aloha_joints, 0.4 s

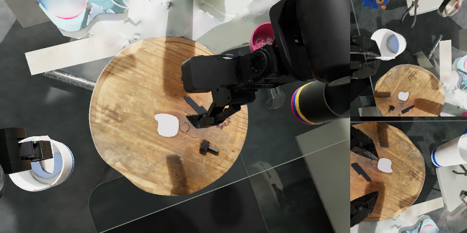R joints -54 -42 87 -123 -57 61 -6, 283 -21 152, 9 40 -91, 98 -20 1, 71. L joints -30 80 -48 -121 140 55 54, 260 261 238, -2 -19 -98, -11 -97 19, 4. Camera 203 141 867, 7 -18 -98, -32 -94 15
[-0.528, 1.393, -0.837, -2.105, 2.436, 0.954, 0.951, 0.04, -0.950, -0.740, 1.512, -2.143, -0.993, 1.061, -0.101, 0.75]

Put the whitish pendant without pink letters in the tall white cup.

[-0.477, 1.388, -0.877, -2.107, 2.321, 0.898, 0.952, 0.00, -0.904, -0.653, 1.491, -2.088, -1.071, 1.169, -0.217, 0.61]
